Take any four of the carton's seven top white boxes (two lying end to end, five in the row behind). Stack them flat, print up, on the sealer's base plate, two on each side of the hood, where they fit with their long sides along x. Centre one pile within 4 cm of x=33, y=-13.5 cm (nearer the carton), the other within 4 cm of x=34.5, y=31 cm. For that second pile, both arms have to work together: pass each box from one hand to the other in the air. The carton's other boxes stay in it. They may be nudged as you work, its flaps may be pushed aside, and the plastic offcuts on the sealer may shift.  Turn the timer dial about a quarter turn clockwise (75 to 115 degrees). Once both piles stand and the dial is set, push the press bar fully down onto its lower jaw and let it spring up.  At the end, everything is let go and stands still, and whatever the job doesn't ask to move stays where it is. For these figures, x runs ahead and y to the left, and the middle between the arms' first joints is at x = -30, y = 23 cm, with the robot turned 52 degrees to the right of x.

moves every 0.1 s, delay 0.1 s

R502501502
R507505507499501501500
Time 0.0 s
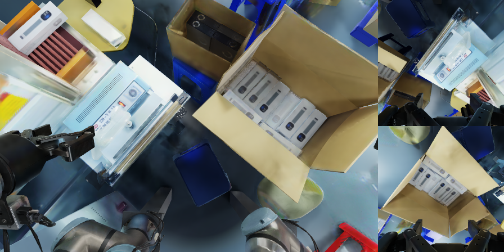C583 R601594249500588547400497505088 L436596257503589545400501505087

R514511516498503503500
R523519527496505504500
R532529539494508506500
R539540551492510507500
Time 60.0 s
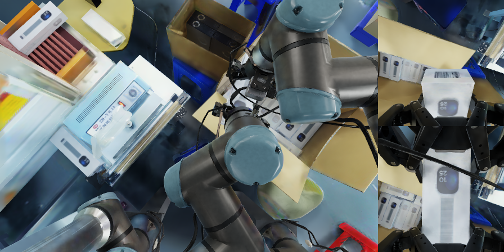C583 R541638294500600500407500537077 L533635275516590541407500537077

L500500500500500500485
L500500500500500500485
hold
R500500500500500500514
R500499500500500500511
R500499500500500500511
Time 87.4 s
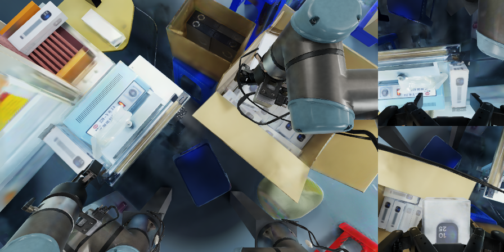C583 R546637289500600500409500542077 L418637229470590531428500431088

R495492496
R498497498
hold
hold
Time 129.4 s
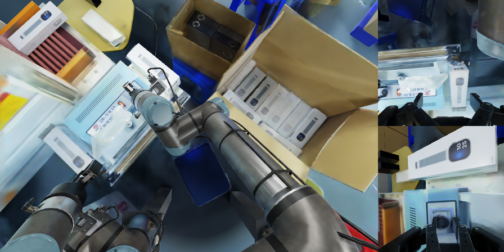C583 R441675301453578540556562445034 L418637229470590531428500431088

R501503498488519510500
R500503498486523512500
R500502498484525512500
R500502498484526513500
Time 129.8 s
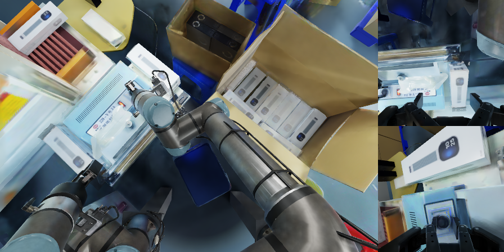C583 R441675301452578540543561433035 L418637229470590531428500431088

R500502498483527513500
R500502498483527513500
R500502498483527513500
R499502497483527513500
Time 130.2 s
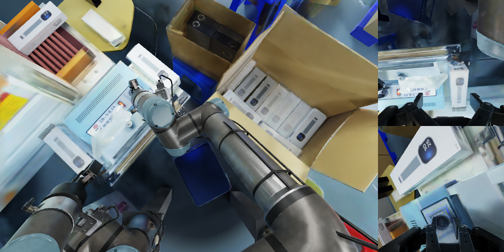C583 R441675301452578541517554417035 L418637229470590531428500431088

R499502497483527513500
R499502497483527514500
R499502497482527514500
R498502497482527514500
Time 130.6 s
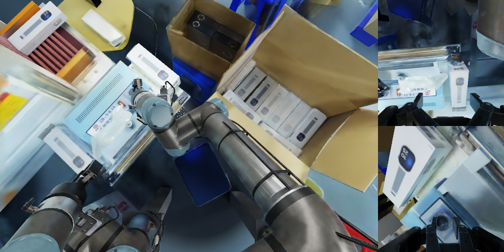C583 R441675301453578541494544410035 L418637229470590531428500431088

R498502497482527514500
R498502497483527514500
R498501497483527514500
R498501498483526513500
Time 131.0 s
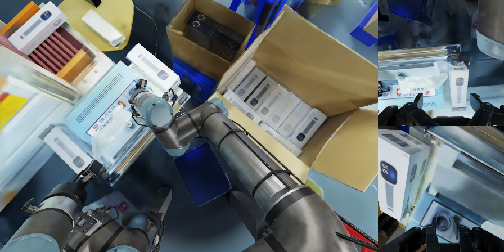C583 R441675301453578541469529409035 L418637229470590531428500431088

R497501498483526514500
R497501498483526514500
R497501498483526514500
R497500498483527514500
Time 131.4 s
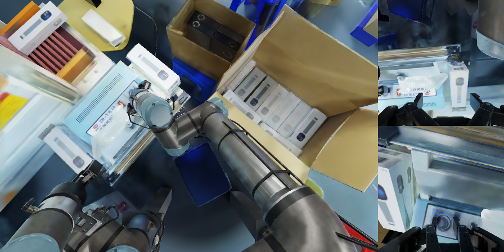C583 R441675301453578541446512416035 L418637229470590531428500431088

R497501499487520510500
R498501499491514507500
R500501500495507504500
R502501501497503502500
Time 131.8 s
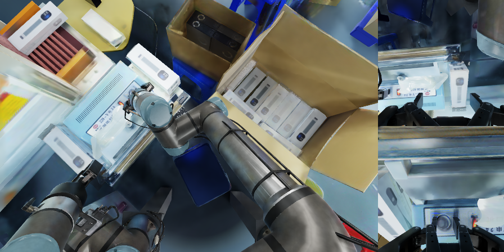C583 R440675301453578541432497427035 L418637229470590531428500431088

R511485493
R521469485
R520469485
R517471489
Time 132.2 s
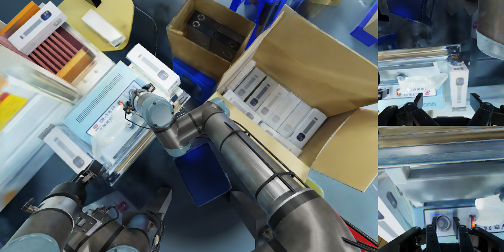C583 R442673300453579540430494428034 L418637229470590531428500431088

R510482493
R506489497
R503493499
R502495500
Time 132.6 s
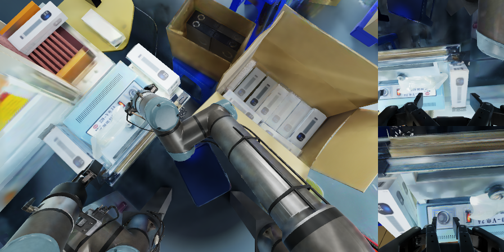C583 R445668297453579540430494428034 L418637229470590531428500431088

R501497501
R501498501
hold
hold
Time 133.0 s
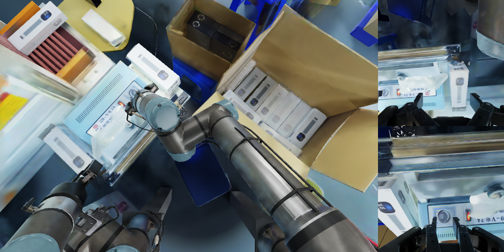C583 R446667297453578540430495428034 L418637229470590531428500431088

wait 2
R499502499
R500504498498500497500
R502507495495500494500
R504511491491500490500
R506512486488499486500
R510512480486499483500
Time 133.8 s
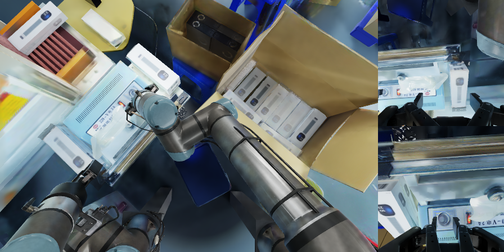C583 R447669296457583536430495429034 L418637229470590531428500431088

R513511474484498480500
R517509469483497478500
R521505464482496476500
R524501461481496476500
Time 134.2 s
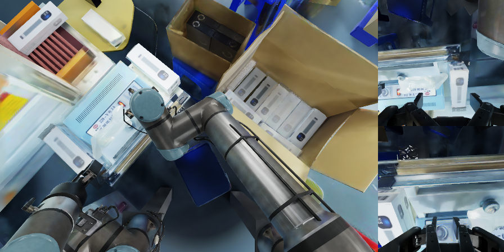C583 R449672291469592525430496428034 L418637229470590531428500431088

R526496459482495476500
R526493460483495478500
R525490463485495480500
R522489468488496484500
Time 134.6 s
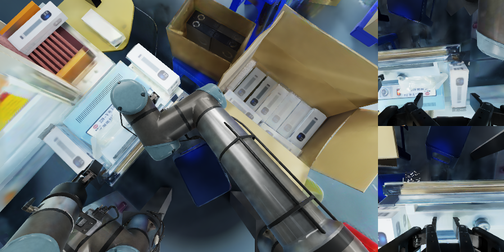C583 R455672282487599510433499426034 L418637229470590531428500431088

R516490476491497488500
R511493484494498492500
R506495490497498495500
R503497495498499497500
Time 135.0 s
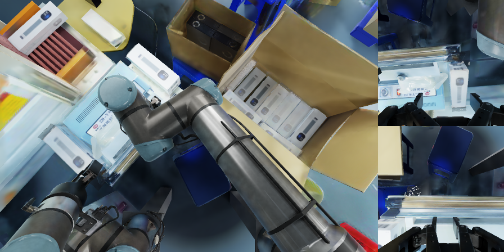C583 R460670275498600501435500424034 L418637229470590531428500431088

R501498497
hold
hold
hold
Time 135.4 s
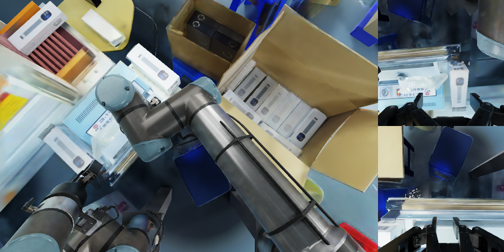C583 R460669275500600500435500424034 L418637229470590531428500431088

hold
R499504500
R500509500
R500512501
R500516500
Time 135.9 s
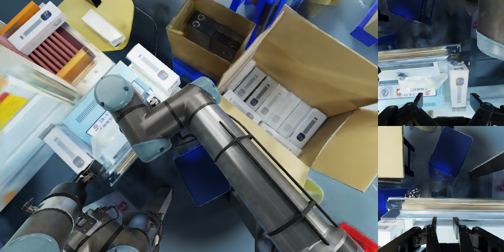C583 R460669275500600500435500424034 L418637229470590531428500431088

R501516499
R502516499
R502516498
R503517498
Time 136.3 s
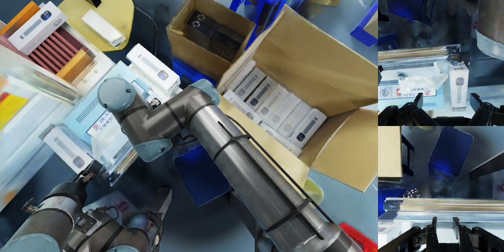C583 R460672274500600500435500424034 L418637229470590531428500431088

R503518498
R504519497
R503516498
R503516498
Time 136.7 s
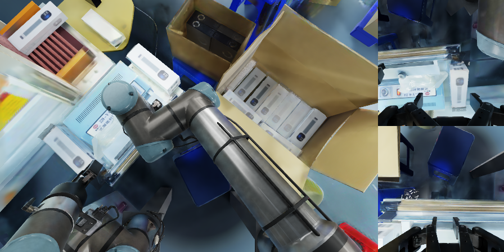C583 R460676274500600500435500424034 L418637229470590531428500431088

R503516498
R503514499
R503514499
R503513499
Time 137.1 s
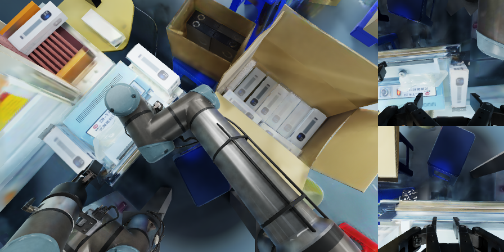C583 R461679274500600500435500424034 L418637229470590531428500431088

R503512499
R503511499
R502510499
R502509499
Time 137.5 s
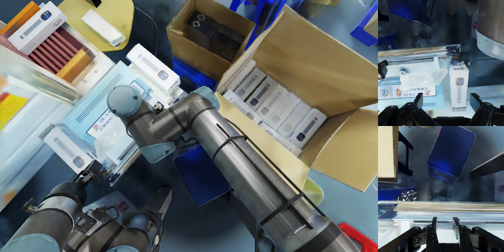C583 R461681273500600500435500424034 L418637229470590531428500431088

R502508499
R502507499
R502506499
R502506499
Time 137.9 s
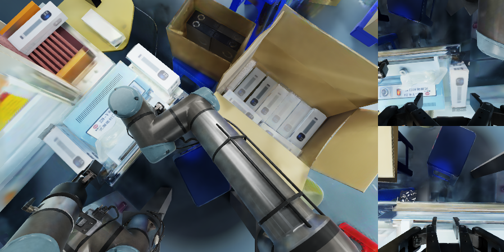C583 R461682273500600500435500424034 L418637229470590531428500431088

R502506499
R502506500
R502506500
R501506500
R501506500
R500500500
hold
R500499500
R500499500
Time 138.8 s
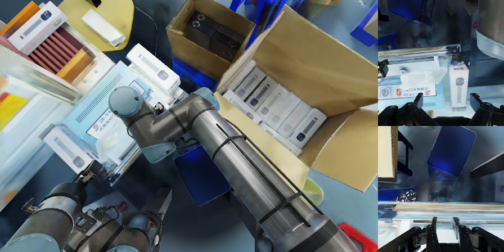C583 R461682273500600500435500424034 L418637229470590531428500431088

R500499499
R500498499
R500498499
R500498499
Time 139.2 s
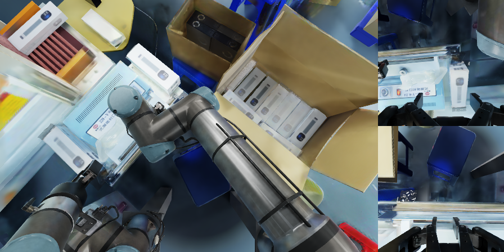C583 R461681273500600500435500424034 L418637229470590531428500431088

R500493500
R499487500
R497472502
R495458504
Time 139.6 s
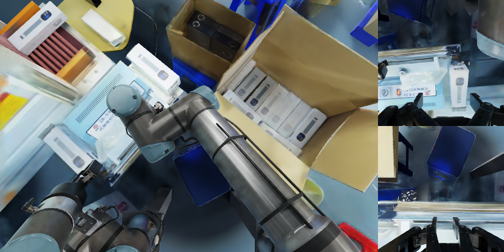C583 R461680273501600500435500424034 L418637229470590531428500431088

R495440504501500500540
R496427503501500500540
R503416498501500501540
R509410492500500501540
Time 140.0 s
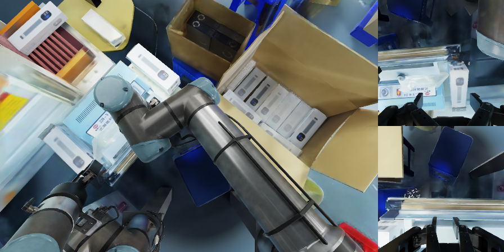C583 R460667274501600500435500424040 L418637229470590531428500431088

R510430492500500501540
R518434485500500500527
R524437480500500500513
R521452483500500500514
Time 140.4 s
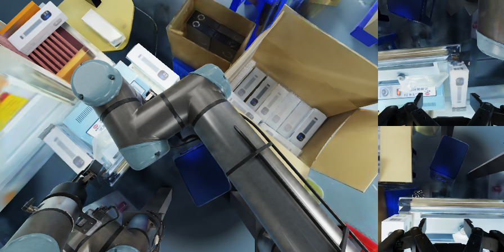C583 R463647271500600500435500424082 L418637229470590531428500431088

R517466487500500500506
R511481493
R506491496
R503496498
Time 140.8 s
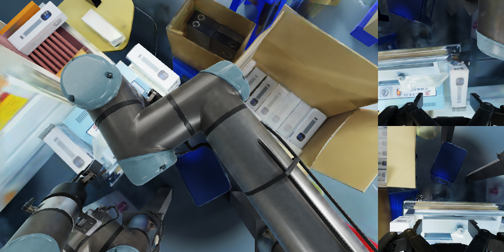C583 R466639269500600500435500424088 L418637229470590531428500431088

R502499499
hold
hold
hold
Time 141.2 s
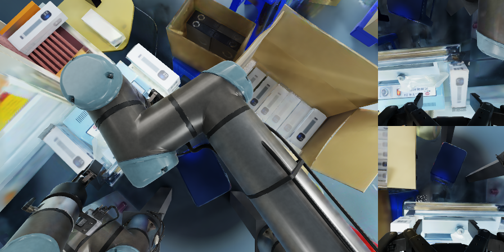C583 R467638268500600500435500424088 L418637229470590531428500431088

hold
hold
hold
hold
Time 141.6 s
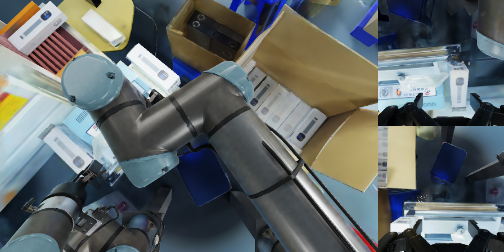C583 R467638268500600500435500424088 L418637229470590531428500431088

hold
hold
hold
hold
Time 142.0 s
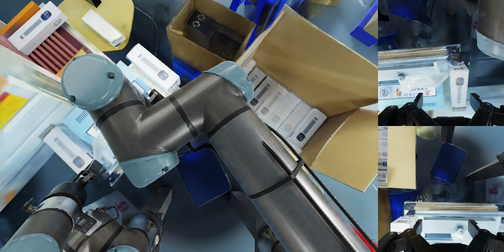C583 R467638268500600500435500424088 L418637229470590531428500431088

hold
hold
hold
hold
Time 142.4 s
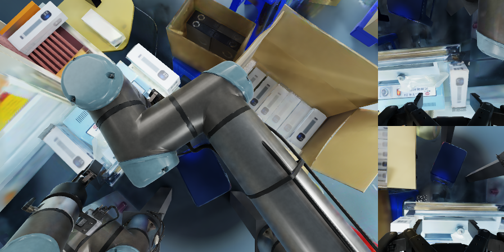C583 R467638268500600500435500424088 L418637229470590531428500431088

done
